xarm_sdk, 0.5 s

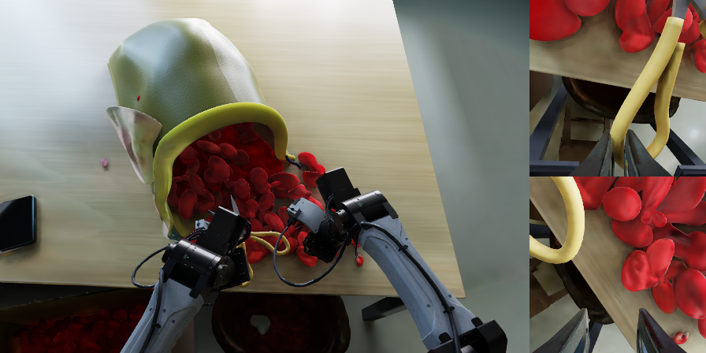R 295 -56 167, 3 30 -96, 83 -54 -15, 35. L 222 123 189, 17 -15 -97, 25 -95 19, 11. Camera 61 53 916, 48 1 -88, 3 -100 1
right.set_servo_cartesian([295.4, -56.0, 166.7, -171.3, -14.9, 54.4])
right.set_gripper_position(300)
left.set_servo_cartesian([221.7, 122.5, 189.1, 168.9, -7.3, 15.9])
left.set_gripper_position(96)

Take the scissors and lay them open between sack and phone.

right.set_servo_cartesian([292.3, -109.8, 135.3, -174.8, -13.8, 35.2])
right.set_gripper_position(299)
left.set_servo_cartesian([222.0, 177.1, 189.5, 163.1, -4.8, 36.3])
left.set_gripper_position(0)
